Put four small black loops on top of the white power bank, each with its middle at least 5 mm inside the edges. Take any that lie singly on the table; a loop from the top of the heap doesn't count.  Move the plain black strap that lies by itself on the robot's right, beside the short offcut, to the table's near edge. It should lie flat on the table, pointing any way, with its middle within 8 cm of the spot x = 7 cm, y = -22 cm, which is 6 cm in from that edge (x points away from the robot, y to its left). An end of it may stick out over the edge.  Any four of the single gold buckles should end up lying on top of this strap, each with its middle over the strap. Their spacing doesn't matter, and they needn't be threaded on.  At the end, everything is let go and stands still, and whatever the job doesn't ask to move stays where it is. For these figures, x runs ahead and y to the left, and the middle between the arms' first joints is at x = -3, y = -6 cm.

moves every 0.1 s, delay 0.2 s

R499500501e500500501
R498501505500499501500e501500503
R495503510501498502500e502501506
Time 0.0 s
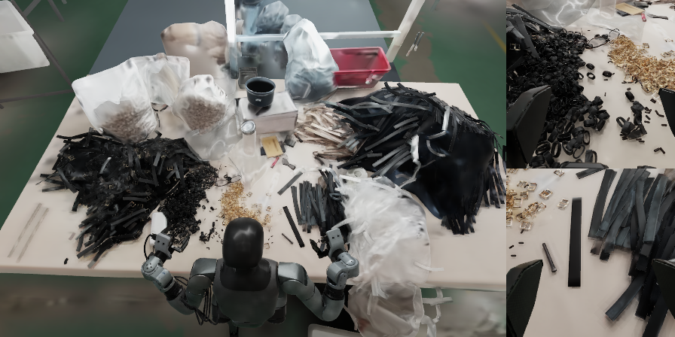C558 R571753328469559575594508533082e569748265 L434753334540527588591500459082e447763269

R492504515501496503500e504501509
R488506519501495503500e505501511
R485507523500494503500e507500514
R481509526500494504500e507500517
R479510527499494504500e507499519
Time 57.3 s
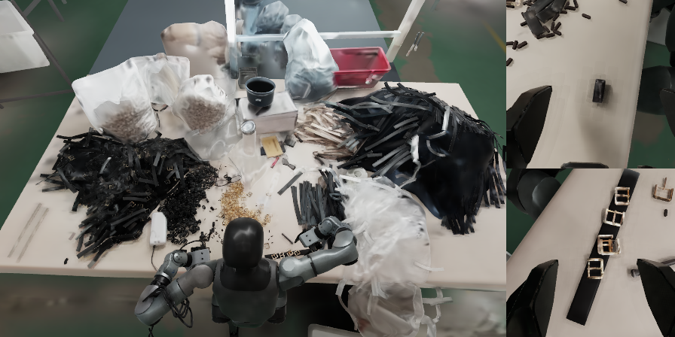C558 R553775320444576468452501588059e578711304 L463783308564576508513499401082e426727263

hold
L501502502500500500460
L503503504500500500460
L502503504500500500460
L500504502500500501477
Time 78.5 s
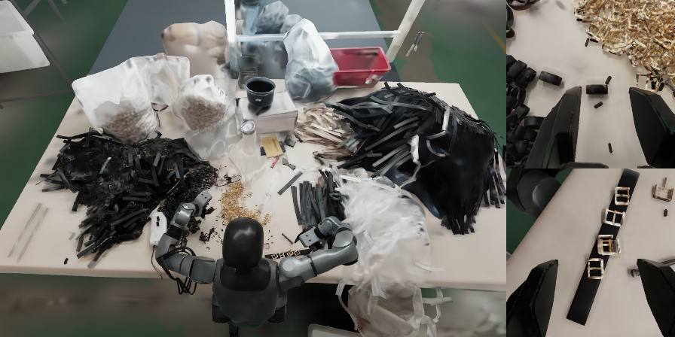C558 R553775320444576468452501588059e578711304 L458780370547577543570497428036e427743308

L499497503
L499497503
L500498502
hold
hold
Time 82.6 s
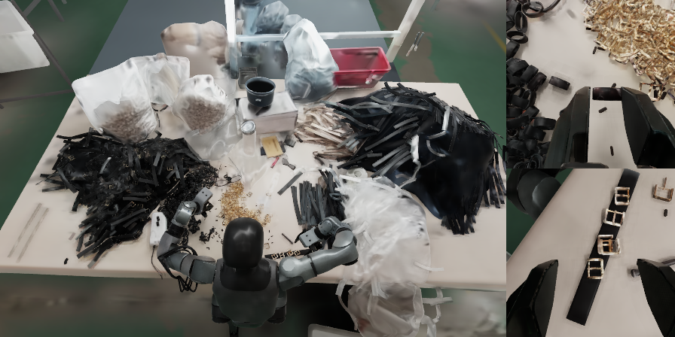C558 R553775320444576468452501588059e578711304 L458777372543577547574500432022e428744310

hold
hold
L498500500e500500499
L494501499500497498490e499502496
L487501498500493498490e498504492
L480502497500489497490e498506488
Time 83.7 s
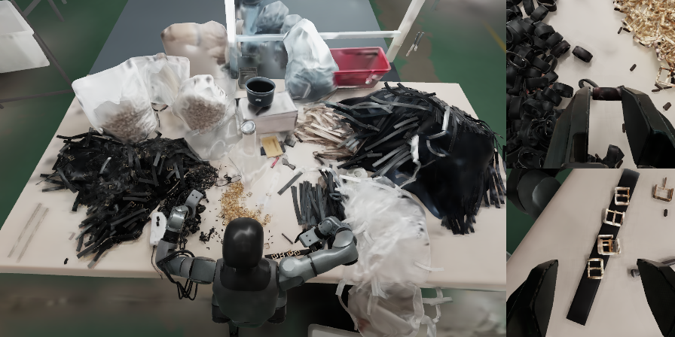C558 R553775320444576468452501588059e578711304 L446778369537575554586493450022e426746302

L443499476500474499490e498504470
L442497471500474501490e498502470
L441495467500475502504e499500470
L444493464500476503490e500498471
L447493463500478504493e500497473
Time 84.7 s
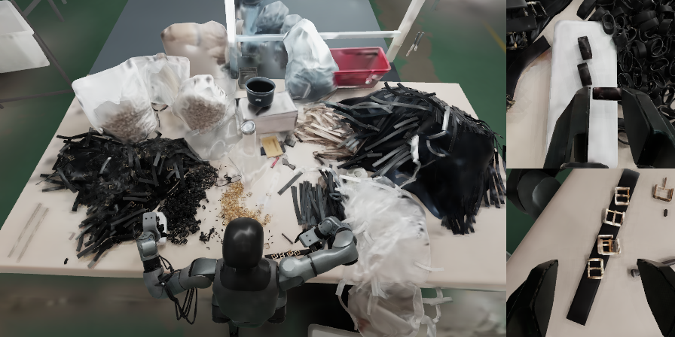C558 R553775320444576468452501588059e578711304 L402775344493576564599497515022e425747281

L496501494
L497503495
L497503495
L497503495498499501504
L497503495498499501490
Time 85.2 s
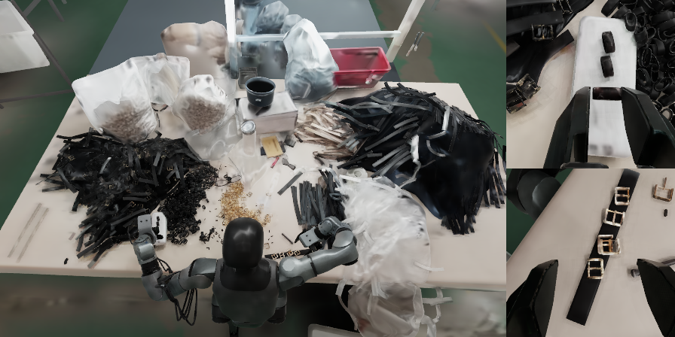C558 R553775320444576468452501588059e578711304 L401774343490576564598498517022e425746280

L497503496498499501493
L498502497499499501493
L499501498500500501493
hold
hold
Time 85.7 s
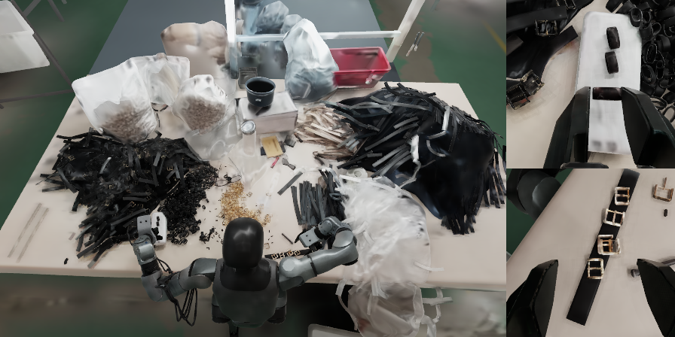C558 R553775320444576468452501588059e578711304 L400775342489577563598499518022e425746279

hold
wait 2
L503505502
L505509504
L505510504
L503510503
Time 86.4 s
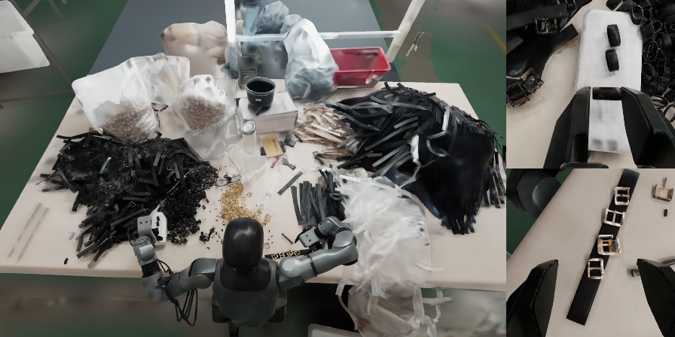C558 R553775320444576468452501588059e578711304 L400776342489577563598499519022e426747279

L502511501
L501510501
L501509501
L501508501
L501507500499500499514
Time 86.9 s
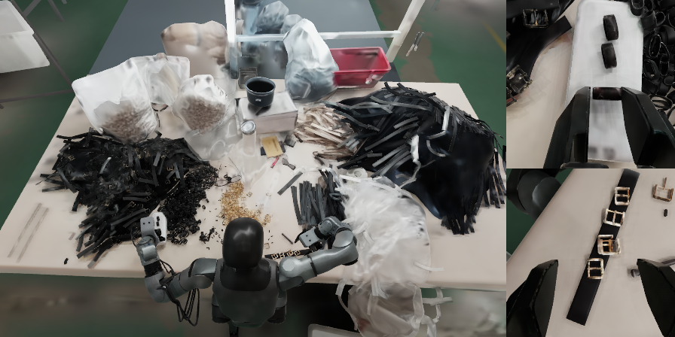C558 R553775320444576468452501588059e578711304 L401780342489577563598499518022e427749279

L501504500499500499510
L501496500499500500506
L501489501
L501484501
L501482501
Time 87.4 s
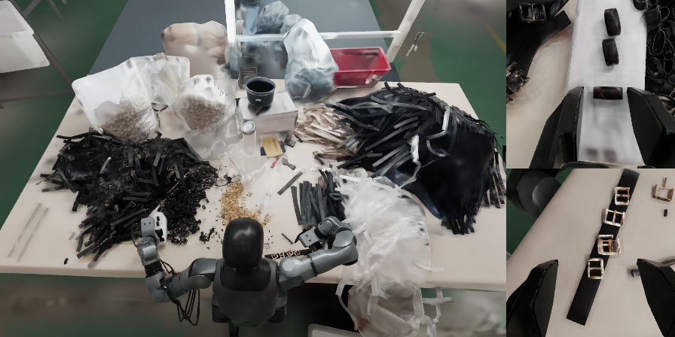C558 R553775320444576468452501588059e578711304 L401780342488577562598500519032e427748279

L503487501e494489499
L503493501e496492498
L503497502
L502499502
L501499501
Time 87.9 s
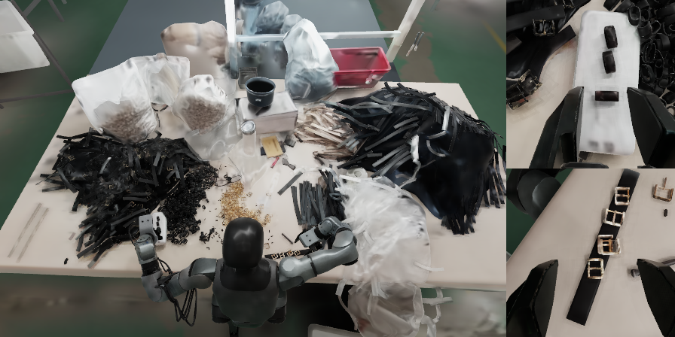C558 R553775320444576468452501588059e578711304 L401775342488577563598500518032e425746279

L501499501
L501499501
hold
hold
hold
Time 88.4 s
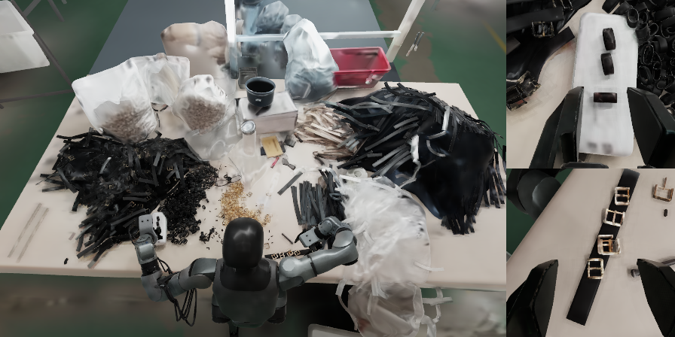C558 R553775320444576468452501588059e578711304 L401775343489577563598500518032e425745279

hold
L502501502e500501501
L505503507501501499500e500502504
L511505515502502499500e500504507
L518508523503504498500e501505511
L524509529503505498500e501507515
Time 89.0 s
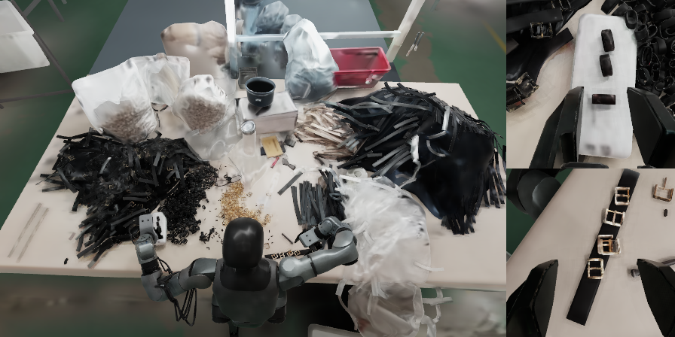C558 R553775320444576468452501588059e578711304 L402775345489576564598499518032e425746281

L530510534503505497500e501507519
L535509538504505497500e502507522
L540508540504505497500e502506524
L544506540503505497500e503506526
L548505538502504496500e504504528
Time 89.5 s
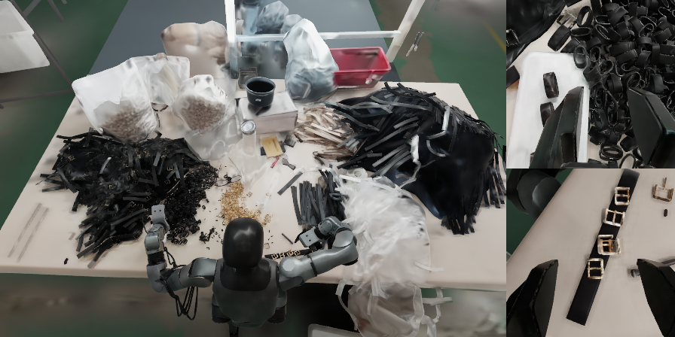C558 R553775320444576468452501588059e578711304 L414777360495571570599495512032e426749289

L548504535501503497500e505503528
L548503530500502497500e505501527
L546501526e506499528
L544501521497500499500e506497527
L540500517496499500500e507495527
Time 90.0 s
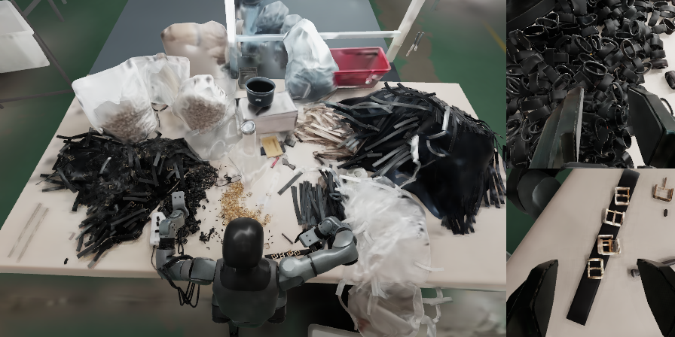C558 R553775320444576468452501588059e578711304 L434777375500569572599491508032e428749301

L535501511494499501500e507494525
L529502506493499502500e506493522
L523501504493498503500e506493520
L519500502494498503500e505493517
L515500501495498503500e505494514
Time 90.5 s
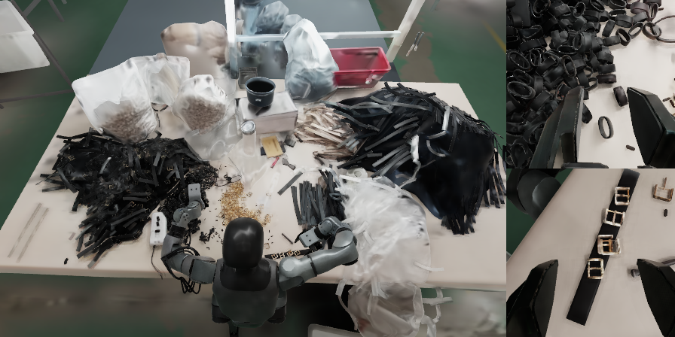C558 R553775320444576468452501588059e578711304 L447776381496574567599495512032e430747311

L513500500496499503500e504495511
L508499500497499502500e503496508
L506498501e502498505
L504497502
L503496503
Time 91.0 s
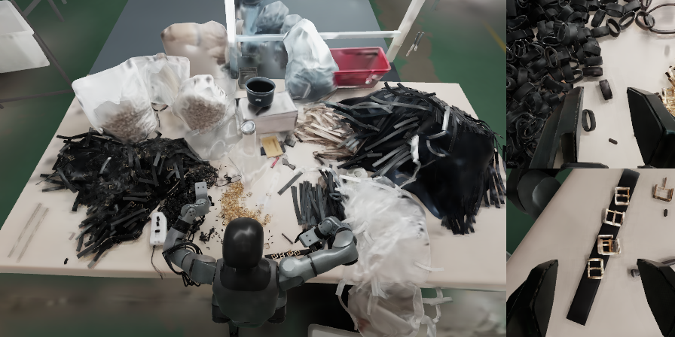C558 R553775320444576468452501588059e578711304 L450777380491578562599500515032e432745315

L504496503
L504496503
L503497502
L502499501
L502499501
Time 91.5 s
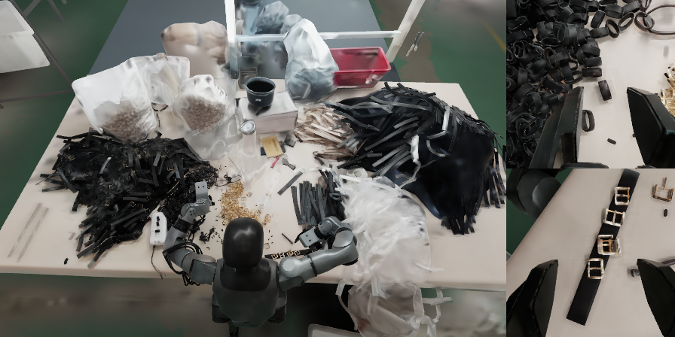C558 R553775320444576468452501588059e578711304 L451777381491577563599500515032e432745316

hold
hold
hold
hold
L500505503500497500494
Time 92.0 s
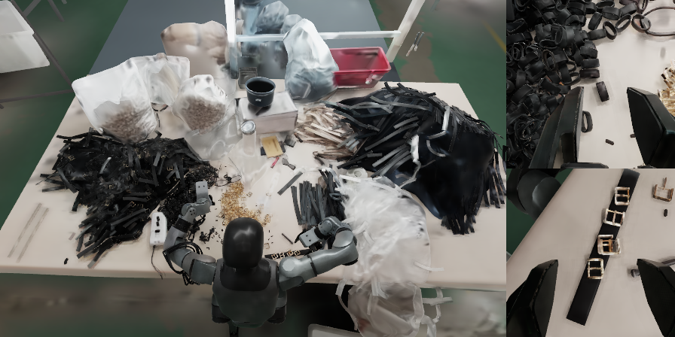C558 R553775320444576468452501588059e578711304 L451776381491577563599500514032e433746316

L500510506500493500494
L499510508501491501500
L496511506501494502500
L495513503501497502500e508513498
L496510502e507512498
L494510501
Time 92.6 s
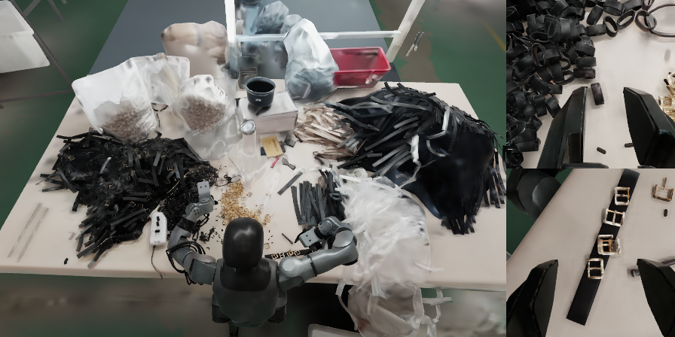C558 R553775320444576468452501588059e578711304 L452781382487578561598499521027e435748317

L493510502
L496510501
L497510501
L498512500
L498511499
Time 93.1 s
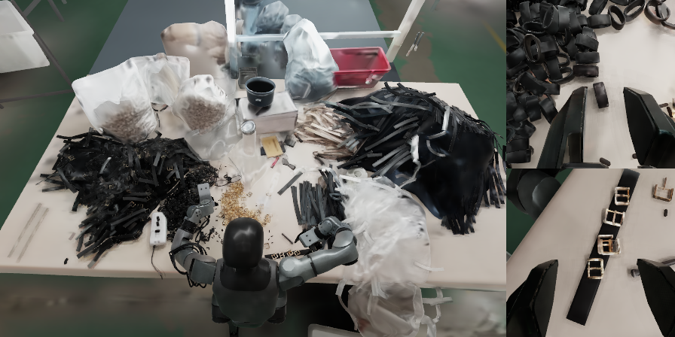C558 R553775320444576468452501588059e578711304 L452786383487578562598499522027e437752316

L498508500
L498507500
L498506500
L498504500
L498502500500500501480
